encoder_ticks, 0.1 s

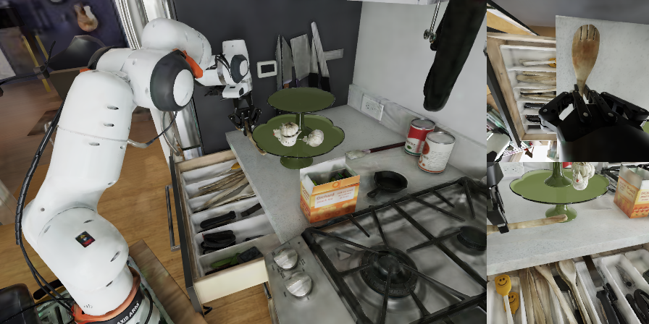R joints 12 35 15 -81 -13 114 142, 658 272 64, 1 -6 -100, 92 -38 3, 20. Camera 44 -484 584, 50 66 -56, 75 -66 -11
2184,2444,2221,1122,1899,3348,3660,20

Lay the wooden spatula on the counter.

2191,2521,2210,1226,1909,3309,3675,0
